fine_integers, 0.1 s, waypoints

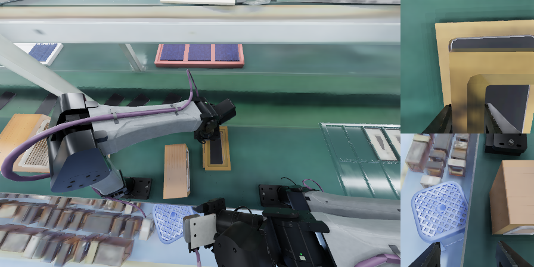R -62 22 159, -10 73 -68, 99 14 0, 40. L 233 -5 69, 11 -7 -99, 4 -100 7, 22. Camera 57 9 568, 35 4 -94, 5 -100 -2
-6191,2163,15859,-15975,-18322,-7003,4016,23326,-499,6910,30642,651,1671,2191

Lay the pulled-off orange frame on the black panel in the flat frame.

-6313,606,13660,-16546,-18971,-6292,4022,23882,916,4904,31283,1348,1873,0
